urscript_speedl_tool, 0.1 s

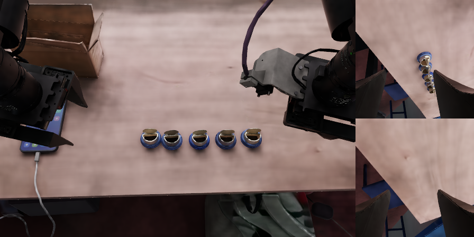R 247 407 250, 2 97 23, 27 -22 94, 66. L -179 415 244, 3 98 20, 23 -20 95, 66. Camera 544, 0 86 52, 100 0 0

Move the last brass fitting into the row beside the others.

speedl(in_tool([0.000, 0.000, 0.000, 0.00, 0.00, 0.00]), a=5) # right
rq_move(61) # right
speedl(in_tool([0.000, 0.000, 0.000, 0.00, 0.00, 0.00]), a=5) # left
rq_move(60) # left
